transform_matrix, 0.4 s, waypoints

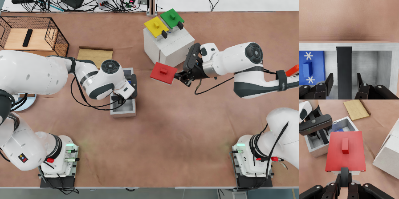R 305 -114 287, 21 53 -82, 93 -38 0, 17. L 276 183 82, 0 0 -100, -100 -7 0, 48. Camera -90 27 1044, 34 0 -94, 0 -100 0
right matrix: 0.309 0.926 0.215 0.305 0.759 -0.376 0.531 -0.114 0.573 -0.001 -0.820 0.287; gripper: 0.017
left matrix: 0.073 -0.997 0.000 0.276 -0.997 -0.073 0.005 0.183 -0.005 0.000 -1.000 0.082; gripper: 0.048

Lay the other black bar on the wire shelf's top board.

right matrix: 0.301 0.931 0.205 0.304 0.766 -0.364 0.530 -0.114 0.569 -0.002 -0.823 0.287; gripper: 0.000
left matrix: 0.075 -0.997 -0.002 0.276 -0.997 -0.075 0.000 0.185 0.000 0.002 -1.000 0.083; gripper: 0.045
